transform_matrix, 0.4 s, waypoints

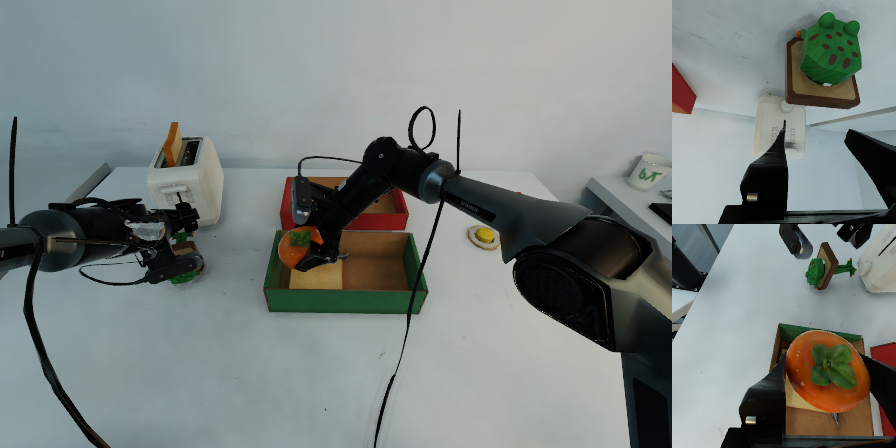R 371 84 124, -7 63 -77, 99 13 2, 81. L 419 357 126, 69 34 -64, -47 88 -3, 77. Camera 15 32 512, 73 -2 -68, -1 -100 2
right matrix: -0.119 0.991 -0.067 0.371 0.766 0.135 0.629 0.084 0.632 0.024 -0.774 0.124; gripper: 0.081
left matrix: -0.551 -0.471 0.689 0.419 -0.322 0.882 0.345 0.357 -0.769 -0.032 -0.638 0.126; gripper: 0.077

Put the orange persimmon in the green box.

right matrix: -0.116 0.989 -0.094 0.369 0.761 0.150 0.631 0.085 0.638 0.002 -0.770 0.059; gripper: 0.075
left matrix: -0.549 -0.476 0.687 0.419 -0.326 0.879 0.349 0.358 -0.769 -0.032 -0.638 0.127; gripper: 0.078
